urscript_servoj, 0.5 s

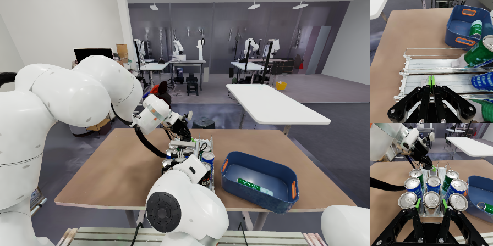R joints -16 -79 91 -143 36 147 58, 304 22 123, 86 -9 -50, -10 -99 0, 64. L joints -42 25 17 -106 -67 125 113, 552 -16 69, -8 -70 -71, -99 11 0, 1. Camera -155 7 569, 88 3 -47, 3 -100 -1
servoj([-0.2711, -1.3729, 1.5970, -2.4900, 0.6307, 2.5680, 1.0172]) # right
rq_move(62) # right
servoj([-0.7414, 0.4429, 0.3036, -1.8500, -1.1660, 2.1830, 1.9700]) # left
rq_move(253) # left

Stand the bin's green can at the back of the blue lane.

servoj([-0.1041, -1.3062, 1.3675, -2.5520, 0.5688, 2.4601, 0.8425]) # right
rq_move(78) # right
rq_move(255) # left
